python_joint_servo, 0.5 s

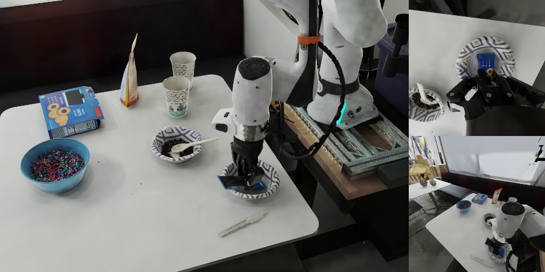R joints -9 17 32 -149 -28 162 43, 374 206 29, -1 1 -100, -8 100 1, 37. Camera 737 934 852, -25 -73 -64, -95 32 1
arm.servo_j([-0.166, 0.290, 0.563, -2.607, -0.486, 2.832, 0.751])
arm.gripper.move(0.037)

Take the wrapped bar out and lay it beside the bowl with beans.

arm.servo_j([-0.325, 0.199, 0.705, -2.448, -0.191, 2.525, 0.429])
arm.gripper.move(0.000)
